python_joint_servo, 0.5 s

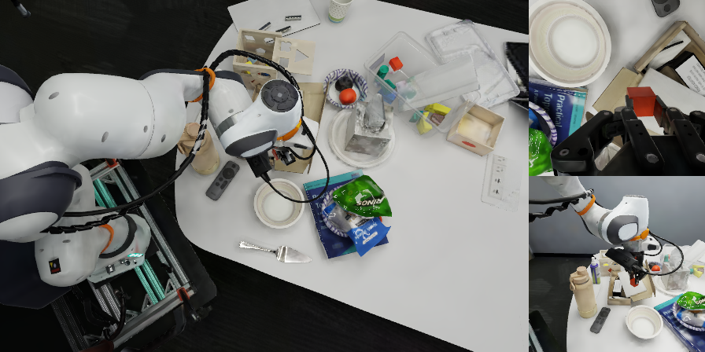R joints -22 2 15 -140 1 146 -3, 498 -52 178, 6 2 -100, 9 100 3, 28. Camera 280 -306 1076, 15 23 -96, 84 -55 0
arm.servo_j([-0.379, 0.035, 0.265, -2.437, 0.020, 2.544, -0.053])
arm.gripper.move(0.028)

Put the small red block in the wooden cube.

arm.servo_j([-0.297, 0.126, 0.317, -2.262, -0.066, 2.397, 0.139])
arm.gripper.move(0.000)
